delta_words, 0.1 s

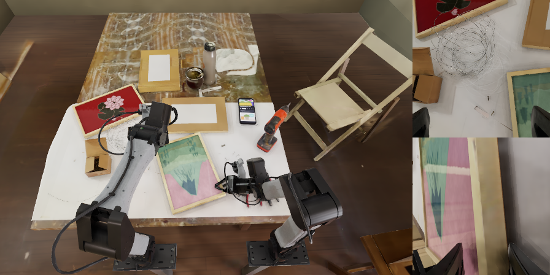R 73 904 376, -80 57 21, 60 79 13, 36. L -202 695 482, -39 73 56, 92 27 30, 80. Camera 929, 1 83 56, 100 -2 0

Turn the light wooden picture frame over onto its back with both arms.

R right 20 up 14 away 13 tipaway 3 ccw 2 open 1 L open 1
